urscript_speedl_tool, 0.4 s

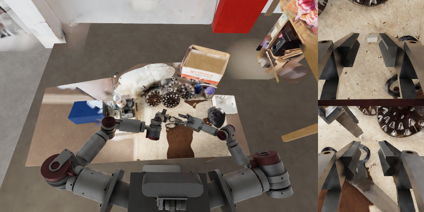R 153 1131 429, -66 54 52, 62 0 78, 27. L 56 1154 460, 19 86 47, 94 -1 -35, 30. Camera 1191, 1 91 42, 100 -1 0

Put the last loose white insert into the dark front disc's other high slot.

speedl(in_tool([0.000, 0.000, 0.000, 0.00, 0.00, 0.00]), a=5) # right
rq_move(170) # right
speedl(in_tool([0.003, 0.009, 0.007, 0.03, -0.09, -0.03]), a=5) # left
rq_move(162) # left
